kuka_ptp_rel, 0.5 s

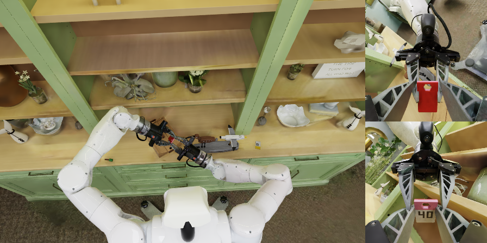R joints -26 -41 -20 -99 10 -40 -43, 459 47 253, 48 80 37, 57 -60 56, 29. L joints -19 -42 20 -81 -45 -35 -67, 448 49 269, -10 -73 -67, -57 59 -56, 40. Camera -85 4 1265, 54 -2 -84, -7 -100 -2

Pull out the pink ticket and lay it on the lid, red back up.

R: PTP_REL {A1 0.05, A2 -0.01, A3 -0.01, A4 0.07, A5 0.04, A6 -0.13, A7 0.07}
R: GRIP(0.0)
L: PTP_REL {A1 0.21, A2 -0.40, A3 -0.03, A4 0.34, A5 -0.15, A6 -0.25, A7 -0.11}
L: GRIP(0.0)
